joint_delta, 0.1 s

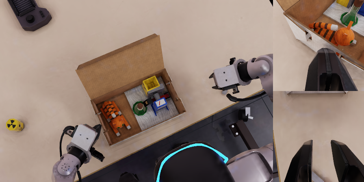R joints -3 -70 -13 -8 14 10 79, 228 -228 73, 20 53 -83, 98 -14 14, 26. L joints 0 68 0 -31 -47 31 -29, 243 132 66, 48 -66 -58, -80 -59 1, 0. Camera 123 67 918, 20 -9 -98, -41 -91 0

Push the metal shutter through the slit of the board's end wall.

R421470573608468365549511
